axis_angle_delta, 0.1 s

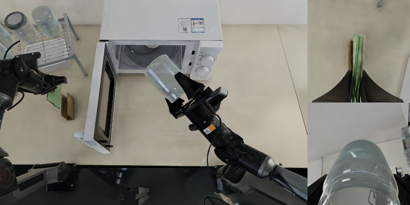R 208 -88 363, 70 66 26, -4 40 -92, 74. L 276 327 204, 24 4 -97, 18 -98 1, 7. Camera -47 -48 866, 38 2 -93, 1 -100 -2

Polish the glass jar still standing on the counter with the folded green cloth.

right position: 0.0 0.0 0.0; rotation: -0.12 0.98 0.17 0.1; gripper: 3.3
left position: -0.3 0.0 -3.5; rotation: -0.05 1.00 0.05 2.0; gripper: 0.0
